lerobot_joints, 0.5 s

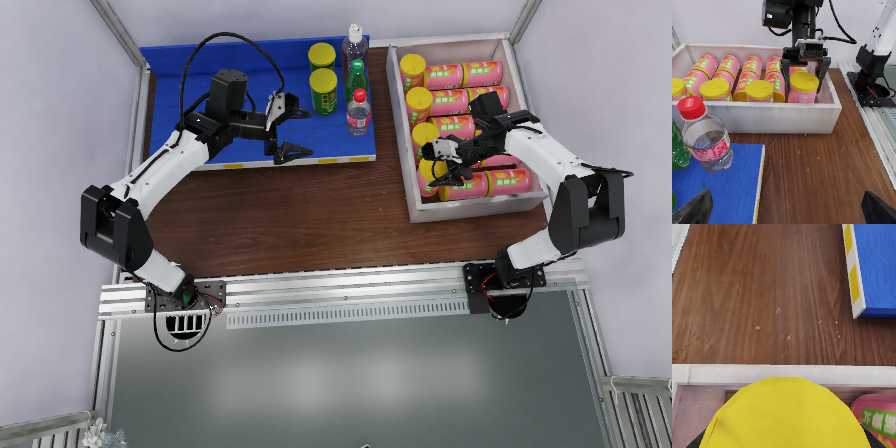R joints 12 87 58 -52 -44 -77, 250 -227 123, -3 70 -72, 100 5 0, 69. L joints -31 94 75 -18 54 29, 296 65 256, -1 -93 -35, -100 0 4, 93. Camera -181 21 1031, 32 -1 -95, -6 -100 -1
{"right_j1.pos": 12.4, "right_j2.pos": 86.9, "right_j3.pos": 58.1, "right_j4.pos": -51.7, "right_j5.pos": -44.0, "right_j6.pos": -76.7, "right_grip.pos": 74, "left_j1.pos": -31.0, "left_j2.pos": 93.8, "left_j3.pos": 74.6, "left_j4.pos": -17.7, "left_j5.pos": 53.9, "left_j6.pos": 28.7, "left_grip.pos": 100}

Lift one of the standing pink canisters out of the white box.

{"right_j1.pos": 22.5, "right_j2.pos": 92.2, "right_j3.pos": 91.4, "right_j4.pos": -67.7, "right_j5.pos": -40.6, "right_j6.pos": -60.8, "right_grip.pos": 62, "left_j1.pos": -31.7, "left_j2.pos": 94.1, "left_j3.pos": 76.6, "left_j4.pos": -16.7, "left_j5.pos": 56.6, "left_j6.pos": 29.5, "left_grip.pos": 100}
